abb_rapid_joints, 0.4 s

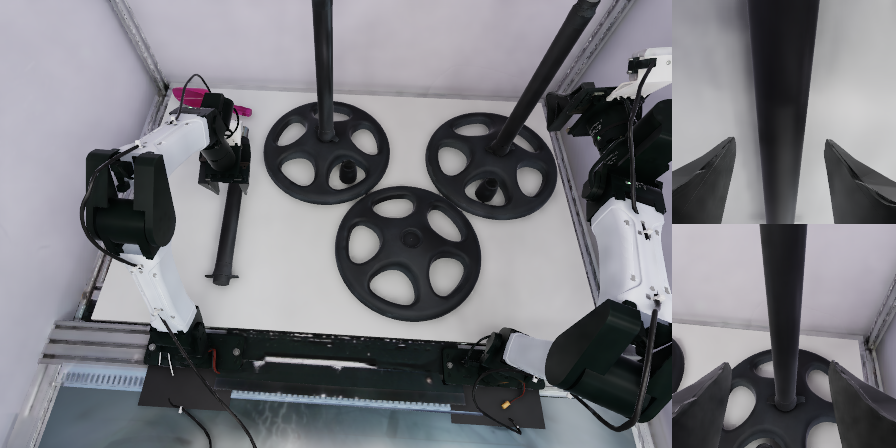R joints -21 74 61 15 -29 1, 423 -383 343, 99 14 2, 14 -99 0, 72. L joints -3 112 82 -49 -2 -5, 376 292 49, 20 2 -98, 5 -100 -1, 65. Camera -107 9 825, 46 2 -89, 6 -100 0
T_ROB_R: MoveAbsJ [-21.2,74.5,60.8,14.6,-29.4,1.1], vmax, fine, tool0;
T_ROB_R: g_MoveTo 71.6;
T_ROB_L: MoveAbsJ [-3.0,112.1,81.8,-48.7,-1.6,-5.2], vmax, fine, tool0;
T_ROB_L: g_MoveTo 65.3;

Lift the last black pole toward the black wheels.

T_ROB_R: g_MoveTo 72.2;
T_ROB_L: MoveAbsJ [-2.9,113.7,77.8,-43.6,-1.2,-4.9], vmax, fine, tool0;
T_ROB_L: g_MoveTo 64.8;
